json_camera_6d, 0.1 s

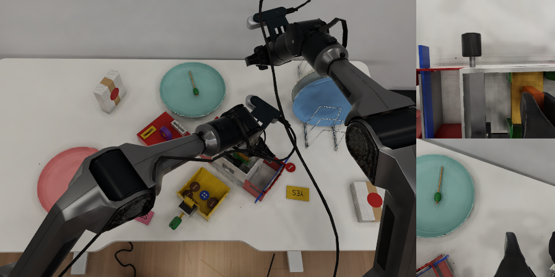R 142 -200 826, -18 -4 98, 94 -31 15, 35. L 102 18 826, 18 20 96, 78 56 -27, 10. Camera 854, 2 -44 -90
{"right": {"position": [0.142, -0.200, 0.826], "rotation": [-0.299, -0.950, -0.093, 0.938, -0.311, 0.155], "gripper": 0.035}, "left": {"position": [0.102, 0.018, 0.826], "rotation": [0.597, -0.800, 0.053, 0.781, 0.565, -0.267], "gripper": 0.010}}

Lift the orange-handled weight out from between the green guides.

{"right": {"position": [0.142, -0.200, 0.826], "rotation": [-0.301, -0.949, -0.093, 0.937, -0.312, 0.155], "gripper": 0.035}, "left": {"position": [0.102, 0.015, 0.817], "rotation": [0.600, -0.798, 0.057, 0.780, 0.568, -0.264], "gripper": 0.001}}
